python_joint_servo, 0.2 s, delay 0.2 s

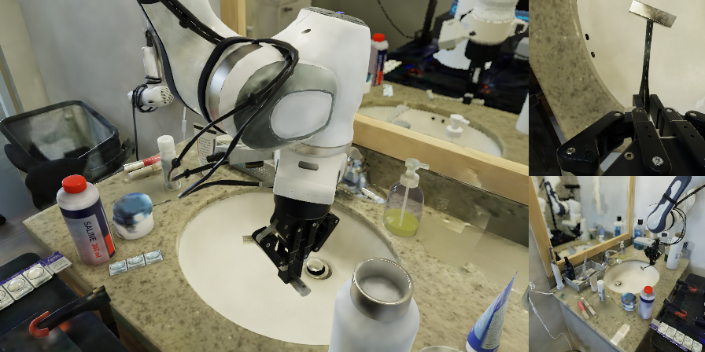R joints -29 9 11 -146 -6 148 92, 396 -132 80, -13 3 -99, 95 -28 -13, 14. Camera 63 -366 523, 63 53 -57, 64 -76 0
arm.servo_j([-0.512, 0.166, 0.184, -2.552, -0.098, 2.575, 1.599])
arm.gripper.move(0.014)

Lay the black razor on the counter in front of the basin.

arm.servo_j([-0.384, -0.096, 0.296, -2.914, -0.013, 2.652, 1.402])
arm.gripper.move(0.000)
